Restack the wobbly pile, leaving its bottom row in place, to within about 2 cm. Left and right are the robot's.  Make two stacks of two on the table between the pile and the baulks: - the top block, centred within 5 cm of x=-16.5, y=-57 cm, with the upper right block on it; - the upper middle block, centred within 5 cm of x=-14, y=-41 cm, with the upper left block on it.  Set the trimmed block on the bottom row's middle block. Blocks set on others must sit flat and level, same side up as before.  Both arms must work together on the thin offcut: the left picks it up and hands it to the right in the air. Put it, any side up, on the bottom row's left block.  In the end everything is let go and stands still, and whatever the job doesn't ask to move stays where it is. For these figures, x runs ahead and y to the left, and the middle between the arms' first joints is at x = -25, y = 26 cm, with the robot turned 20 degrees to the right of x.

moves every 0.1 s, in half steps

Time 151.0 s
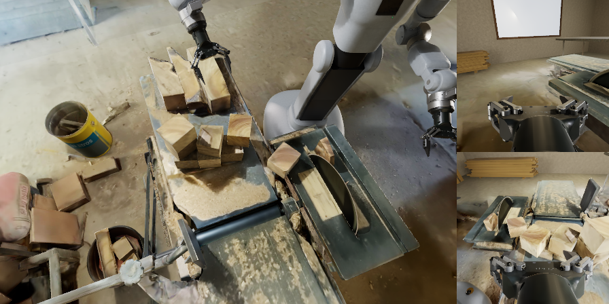C563 R495669402535559427411498455103e514635528 L693704340485531406401499515102e712694503

R494500491500496504500
R489500483498492507500
R484504465499482513500
R481508456498476518500e456450449
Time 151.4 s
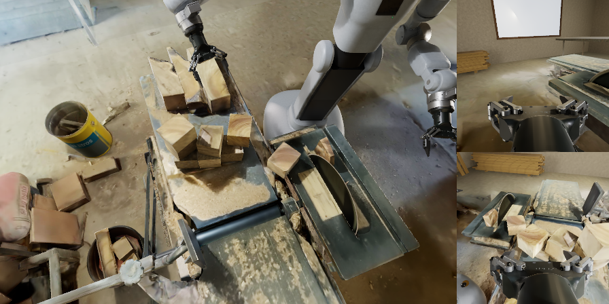C563 R493669398538560430416490447103e510633523 L693704340485531406401499515102e712694503

R481506452498474522500e456444444
R479512457499474524500
R481508458499474524500
R484508459499474524500
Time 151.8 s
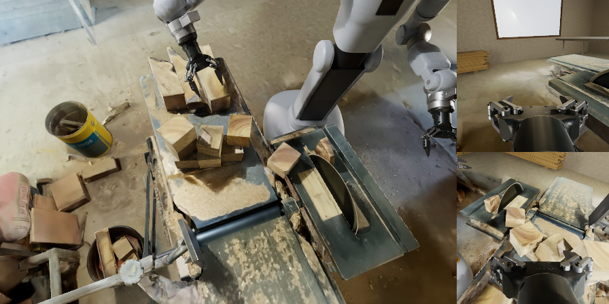C563 R489671389540566436431475432103e503624512 L693704340485531406401499515102e712694503

R485506461498474527500
R483506464500476526500e481468452
R486504465500476526500e484468453
R484502465498476527500
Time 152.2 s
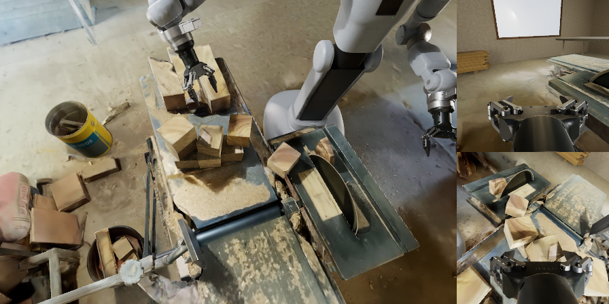C563 R486672382538572442451462421103e499619502 L693704340485531406401499515102e712694503

R485500467498476527500
R486500469498478529500
R486498471498478529500
R488494470498476529500
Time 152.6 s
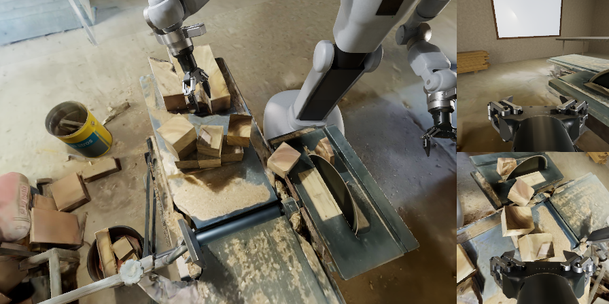C563 R483673377531579447474454415103e497617494 L693704340485531406401499515102e712694503

R486494471498478529500
R487492473498478529500
R486492475500478528500
R488490475500478528500
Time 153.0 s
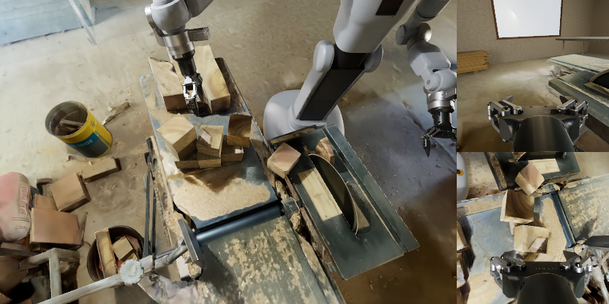C563 R479673373522585452498451413103e496615488 L693704340485531406401499515102e712694503

R487490477501478530500
R485488478499478530500
R489486478501478530500
R486488482501480530500
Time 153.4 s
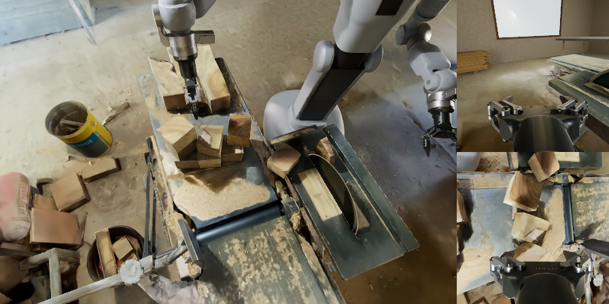C563 R474672369509589455522454414103e496614484 L693704340485531406401499515102e712694503

R486488482501480530500
R485488484503480529500
R488488485505478530500
R486488486505480530500
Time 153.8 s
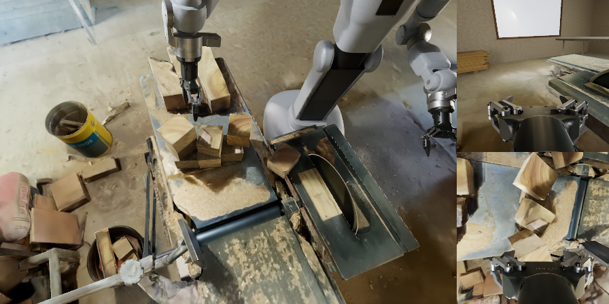C563 R469671367495591459544465417103e495613482 L693704340485531406401499515102e712694503

R484488487505480530500
R483488490505480530500
R483492490505480530500
R484494491507480529500
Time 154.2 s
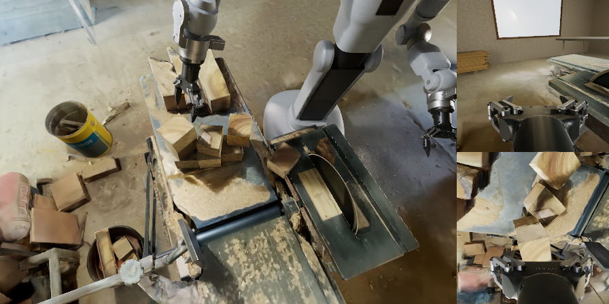C563 R463668366480590461561480424103e495613480 L693704340485531406401499515102e712694503

R484504493508482527500
R486510493508486520500
R490512497506490515500
R495506498504492511500
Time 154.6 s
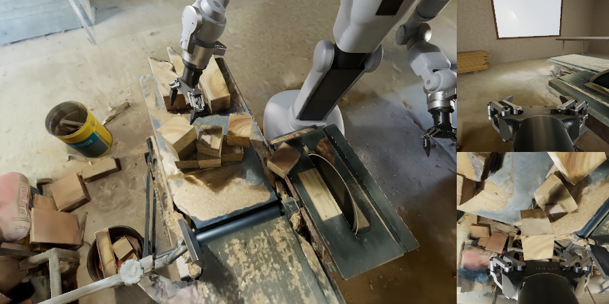C563 R460669365471588463570493429103e495613479 L693704340485531406401499515102e712694503

R497508499505496507500
R494512496502498506500
R493512494502496506500
R495514498504496505500
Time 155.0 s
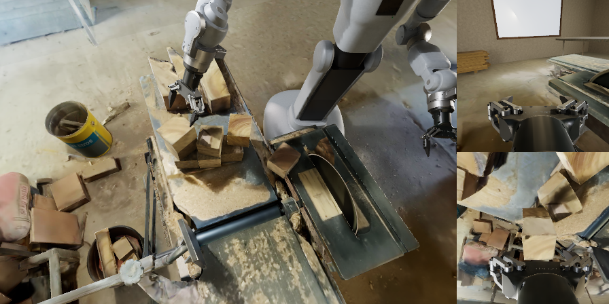C563 R459671364468588463572497431103e495613478 L693704340485531406401499515102e712694503

R497508499
R499506498
hold
hold
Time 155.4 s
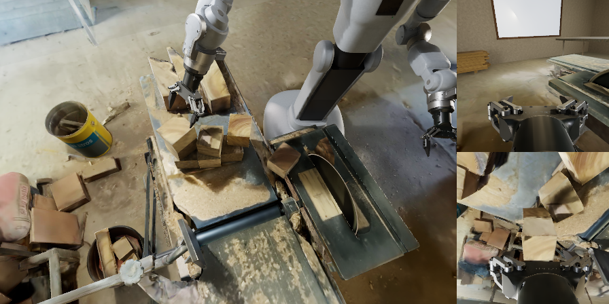C563 R458672364468588464572498431103e495612478 L693704340485531406401499515102e712694503

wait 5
R496510495
R494520490500498500500
R489532487
R484538487
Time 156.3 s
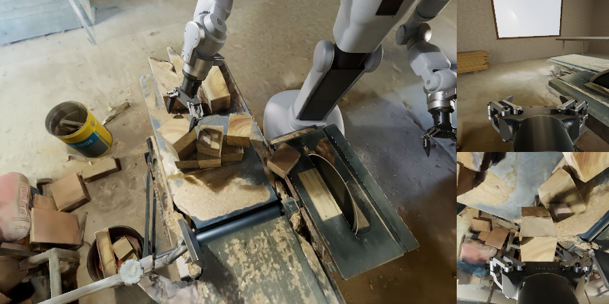C563 R457676361468587463573498432103e495612476 L693704340485531406401499515102e712694503

R484540487
R485538489
R487530490
R489524494
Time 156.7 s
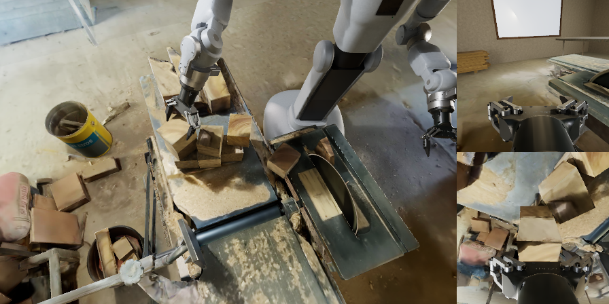C563 R454683359468588464573498432103e496612473 L693704340485531406401499515102e712694503

R491518495
R492516497
R495510498500500500466
R497504499500500500466
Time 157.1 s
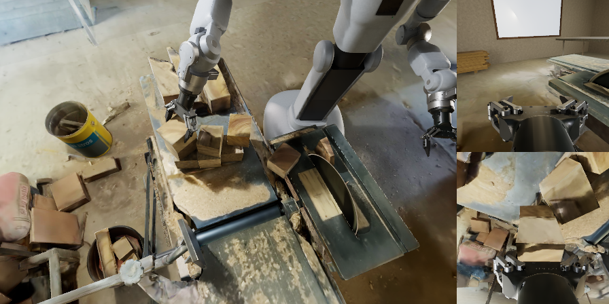C563 R453686358468588464573498432089e496612472 L693704340485531406401499515102e712694503

R500500500500500500474
R500500500500500500486
R500490500500500500486
R500480500500500500486
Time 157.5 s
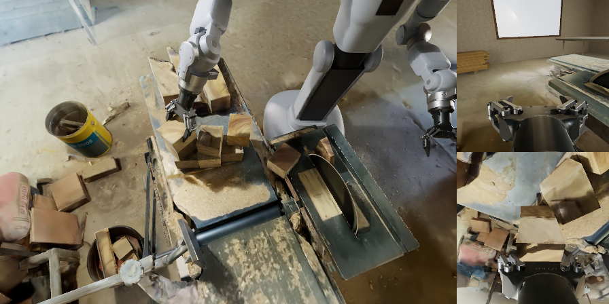C563 R453685359468588464573499432083e496612472 L693704340485531406401499515102e712694503

R501466497
R502452493
R502464493
R502482493
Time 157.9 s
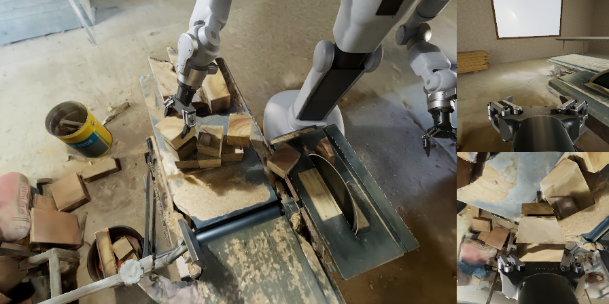C563 R453680358468588464573499432083e496612472 L693704340485531406401499515102e712694503

R501494497
R501494497
R501494497
R501494497
R499494498
hold
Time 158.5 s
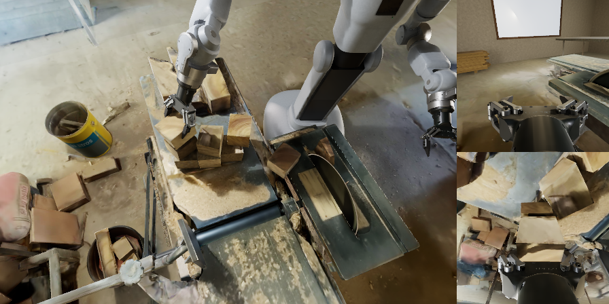C563 R453679358468588464573498432083e496611472 L693704340485531406401499515102e712694503

hold
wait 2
R498486501
R498470501498502501490
R493458505494504502490
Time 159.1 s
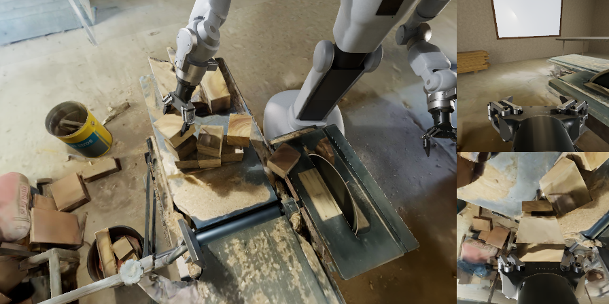C563 R453675358468587464573498431083e496611472 L693704340485531406401499515102e712694503

R491458510494504502490
R485466517494504502490
R485472517494504502490
R482482520497504503490
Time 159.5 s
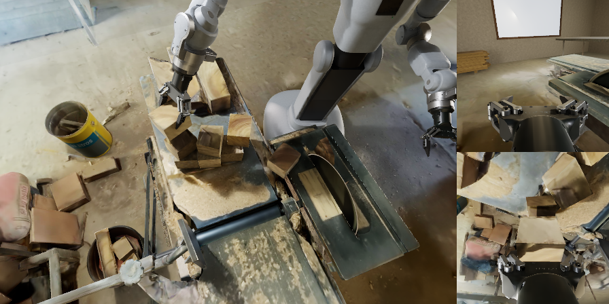C563 R450669362465586462570497429083e495612476 L693704340485531406401499515102e712694503

R483488517497504503490
R486494519
R486496519497504503490
R487498516
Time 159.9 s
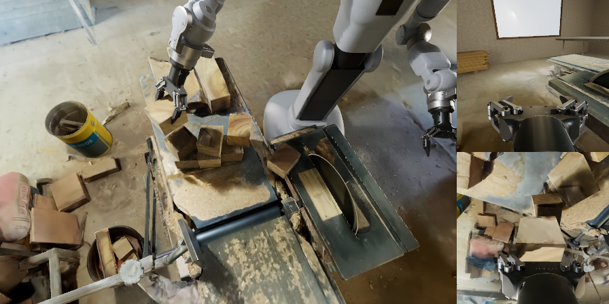C563 R446668365463584461569497427083e495613480 L693704340485531406401499515102e712694503

R489500515496502501490
R487504520
R484508526497504503490
R479520534
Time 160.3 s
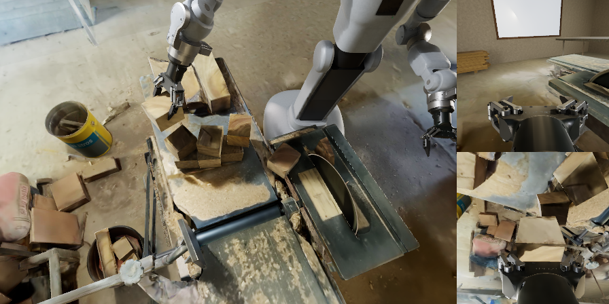C563 R443668369461583460567496426083e496614485 L693704340485531406401499515102e712694503

R478532543497502503490
R477546552
R485554549
R493558542502496499490
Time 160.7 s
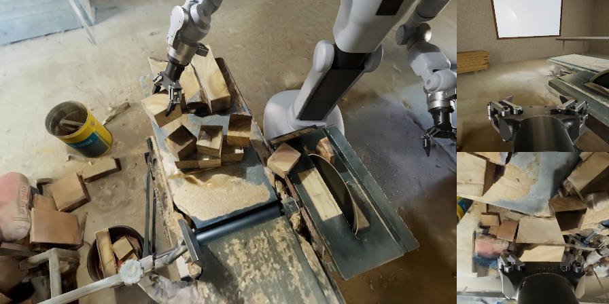C563 R439677378460581458567495426083e497616494 L693704340485531406401499515102e712694503

R495562541504496499490
R499566537506496498490
R504566531506494498490
R507568528506492498490
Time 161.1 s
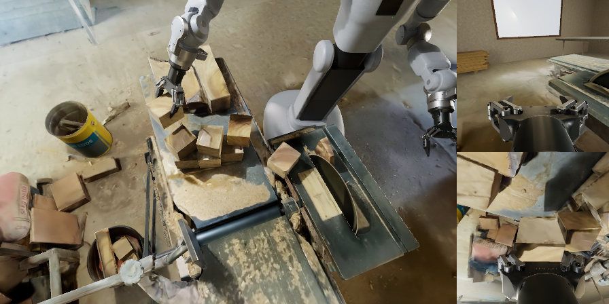C563 R439689384463583459570496429083e498617499 L693704340485531406401499515102e712694503

R507570528506492498490
R510572524507492497490
R511572522507492497490
R509570518507492497490
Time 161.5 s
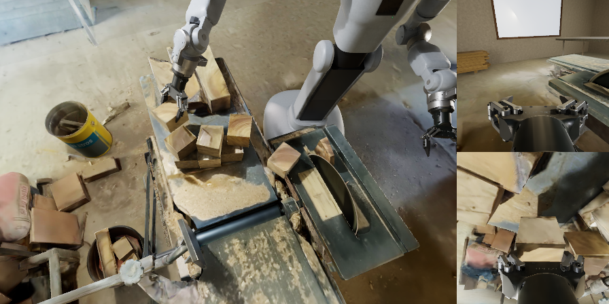C563 R441703388467585460574497433083e498616500 L693704340485531406401499515102e712694503

R510570513507492497490
R506544509504494499490
R503538507504496499490
R501540504
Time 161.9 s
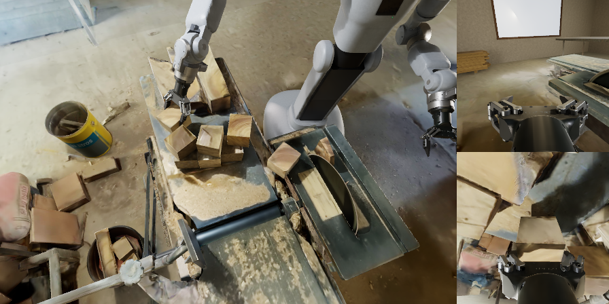C563 R443712389470587460576497435083e498615499 L693704340485531406401499515102e712694503

R502538506504498500490
R502532506
R501528502502496499490
R501526504
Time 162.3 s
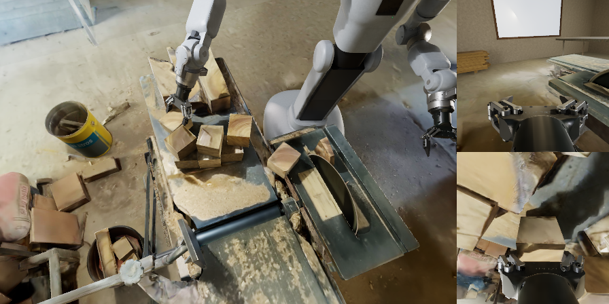C563 R443717390471587461577497437083e497615496 L693704340485531406401499515102e712694503

R497520503
R499518503
R501518502
R501514502
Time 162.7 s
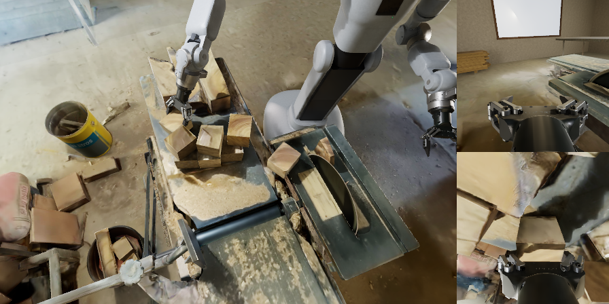C563 R443720390471587461578497437083e497614495 L693704340485531406401499515102e712694503

R501514502
R501514502
R501514504
R501508502
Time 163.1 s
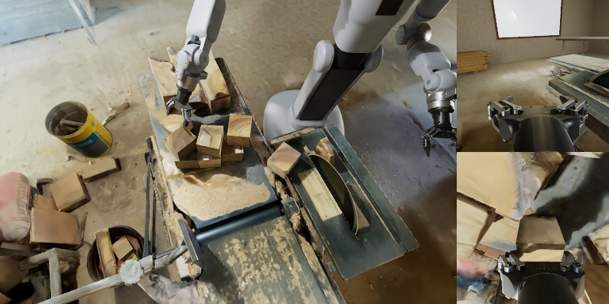C563 R443722390471587461578498437083e497614494 L693704340485531406401499515102e712694503

R501506502
R503504501
R503504501
R501504502
R501504502
R501504502
R501504502
R501504502
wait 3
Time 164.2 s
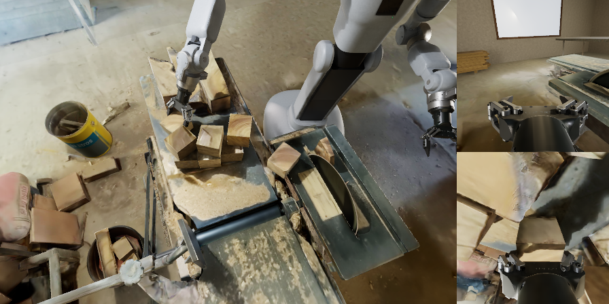C563 R443722390471588461578498437083e497614494 L693704340485531406401499515102e712694503

R500500500500500500520
R500500500500500500520
R500500500500500500516
R500500500500500500505
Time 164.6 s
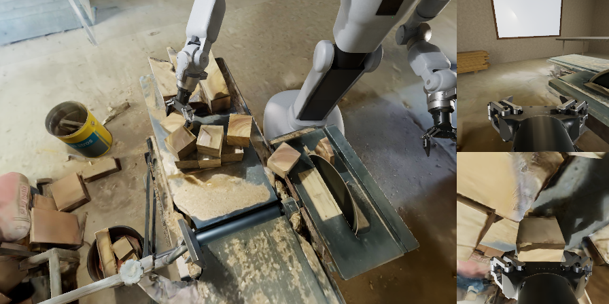C563 R443722390471587461578498437102e497614494 L693704340485531406401499515102e712694503

R503486503
R507472506
R512446508503502503500
R515432511504502505500
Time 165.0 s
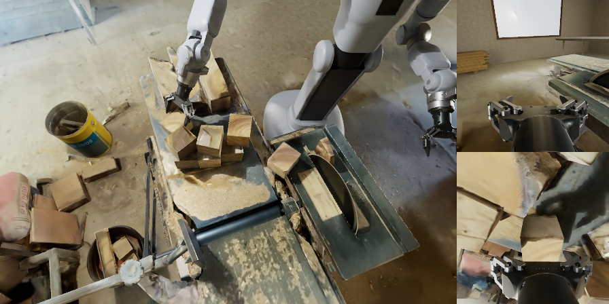C563 R444715392469588464577501436102e497615497 L693704340485531406401499515102e712694503

R530422499508504510500
R535424501514506514500
R549424483514504514500
R548428479515506516500
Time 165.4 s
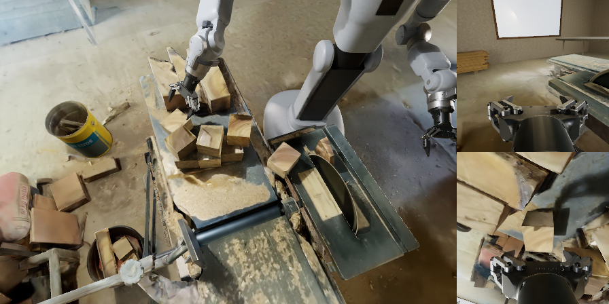C563 R449700394458587476572515432102e497615497 L693704340485531406401499515102e712694503

R547434473514504514500
R546438469513504510500
R533452474509502507500
R523466476504500505500
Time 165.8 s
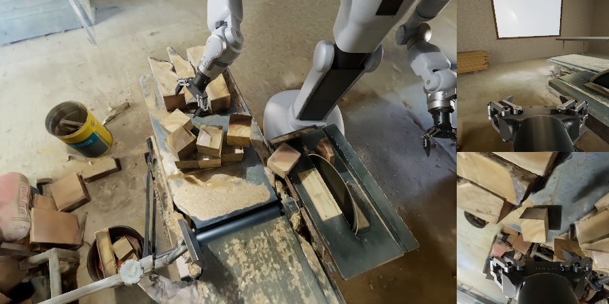C563 R456689389451586484568526432102e496614488 L693704340485531406401499515102e712694503

R513480489
R511486489503502501500
R508488493
R507488491
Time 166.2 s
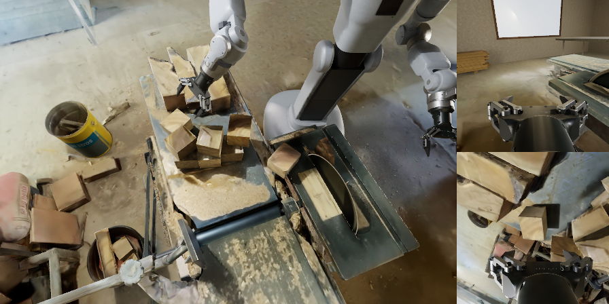C563 R458686387450586486567528431102e495614484 L693704340485531406401499515102e712694503

R504490494
R506492493
R506492493502500499500
R504492494
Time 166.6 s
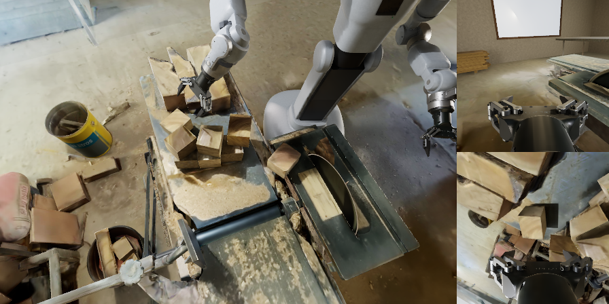C563 R459684386451586487567528431102e495614482 L693704340485531406401499515102e712694503

R503492492
R503492492502502499500
R506486487
R508482482501500497500
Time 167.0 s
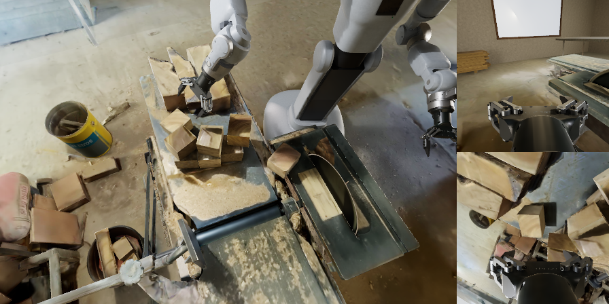C563 R460682384451586488567528431102e495613479 L693704340485531406401499515102e712694503

R509476464498500490500
R507472448496500484500
R496482441490500480500
R488500442488498475500
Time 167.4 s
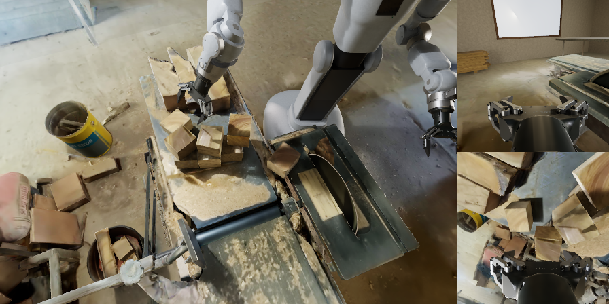C563 R463679373463591483571516431102e496611473 L693704340485531406401499515102e712694503

R479516459489498477500
R478524466491498482500
R477532481495498487500
R479528489499498492500
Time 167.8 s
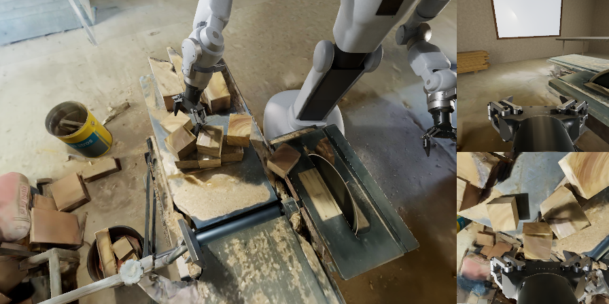C563 R461685366476594476573502432102e496606470 L693704340485531406401499515102e712694503

R479522495500498494500e506458487
R485518495499498496500
R487510501
R494512500499500498500
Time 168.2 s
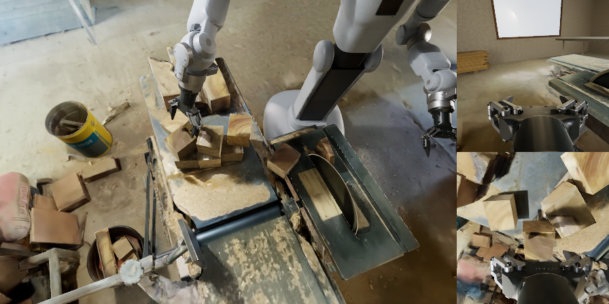C563 R458688364479594474574498432102e497600468 L693704340485531406401499515102e712694503

R497514497
R494516500
R496516500
R496516501501500497500
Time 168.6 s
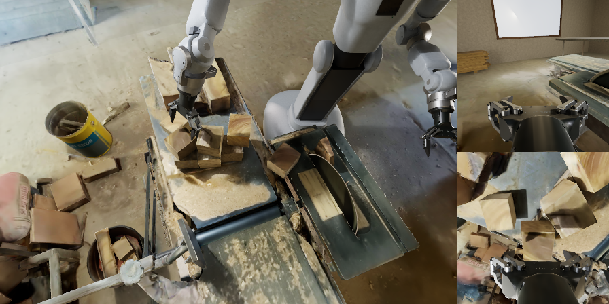C563 R458690363480594474574497433102e497600467 L693704340485531406401499515102e712694503

R496516501
R495510504e502486495
R497506503e503486497
hold
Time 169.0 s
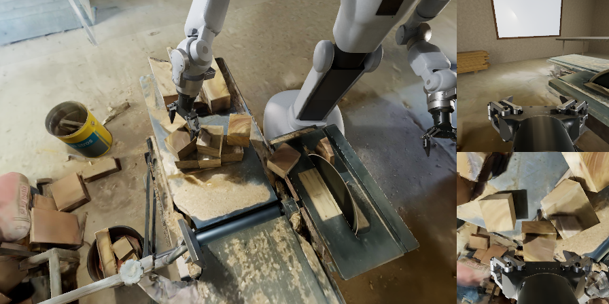C563 R457692363480595474574497433102e498598465 L693704340485531406401499515102e712694503

hold
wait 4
R498514494
R494528490500498500500
R488542492
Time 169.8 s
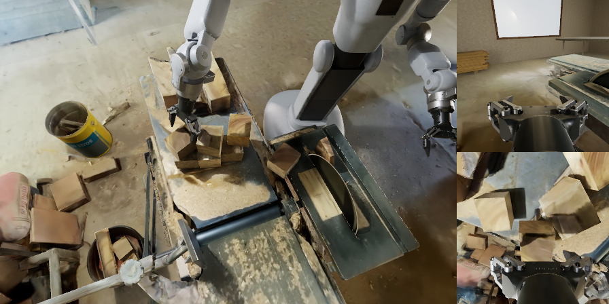C563 R457695361481594473574496433102e498598463 L693704340485531406401499515102e712694503

R483548496
R486542497
R487536499e510488470
R490528497e511484472
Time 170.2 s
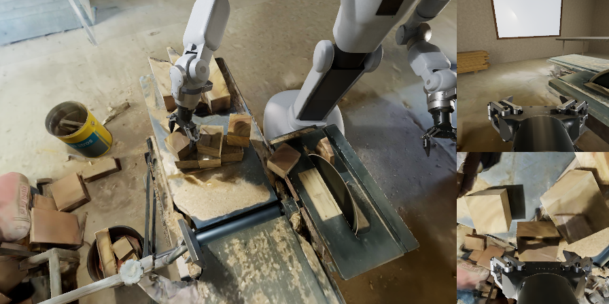C563 R455703360481595473574496433102e500597458 L693704340485531406401499515102e712694503

R489522500
R494512500501500502462
R497506503500500500462
R499502503500500500472
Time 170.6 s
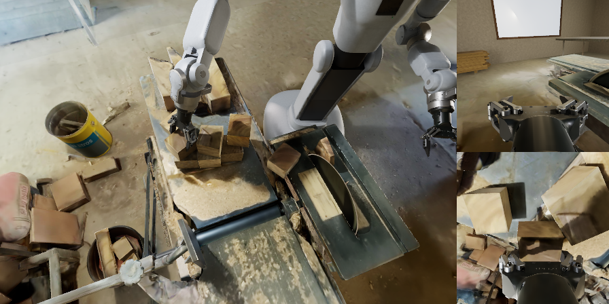C563 R454705359480594474574497433080e500596455 L693704340485531406401499515102e712694503

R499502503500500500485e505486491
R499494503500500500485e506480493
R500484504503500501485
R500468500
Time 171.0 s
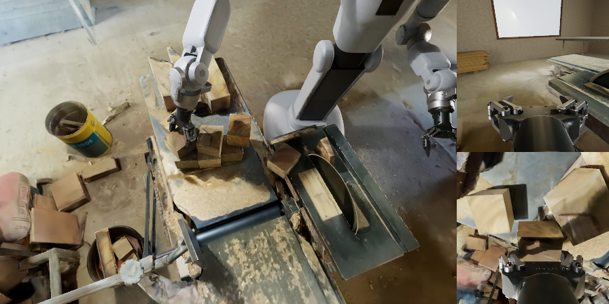C563 R454703361480595475574497433081e501593455 L693704340485531406401499515102e712694503

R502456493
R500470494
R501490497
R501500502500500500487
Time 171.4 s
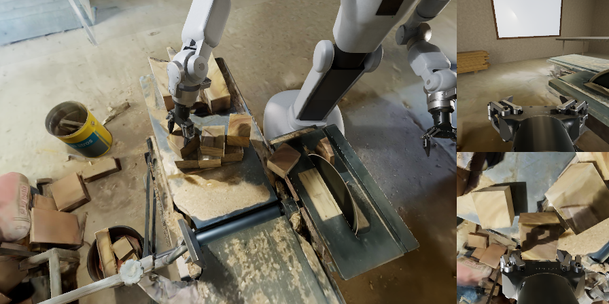C563 R453698359480594474574497433076e501592456 L693704340485531406401499515102e712694503

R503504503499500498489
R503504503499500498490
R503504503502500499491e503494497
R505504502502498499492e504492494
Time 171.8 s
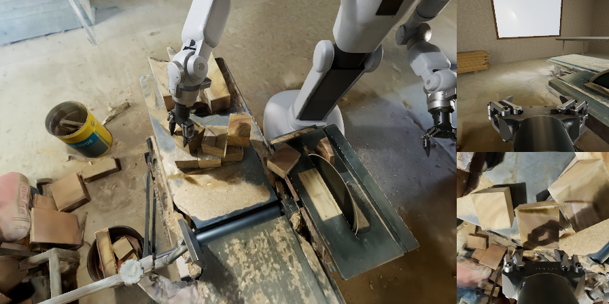C563 R454698360480595474574497433066e501592456 L693704340485531406401499515102e712694503

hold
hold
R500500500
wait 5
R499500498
